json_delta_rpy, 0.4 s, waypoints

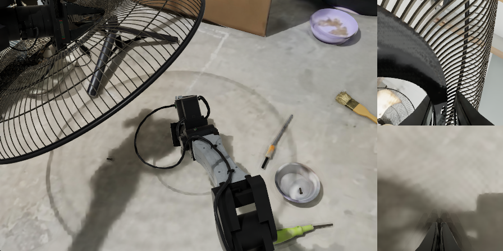R 540 43 14, 57 31 -76, 47 -88 -1, 4. L 465 200 437, 66 -71 -23, 46 14 88, 20. Camera -26 -137 879, 55 17 -82, 29 -96 0

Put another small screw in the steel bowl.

{"right": {"position": {"x": -52.4, "y": -44.3, "z": 78.3}, "rotation": {"roll": -4.2, "pitch": 6.7, "yaw": 3.4}, "grip": 0.00}, "left": {"position": {"x": 0.1, "y": 0.0, "z": -0.2}, "rotation": {"roll": 0.0, "pitch": 0.1, "yaw": 0.0}, "grip": 0.00}}
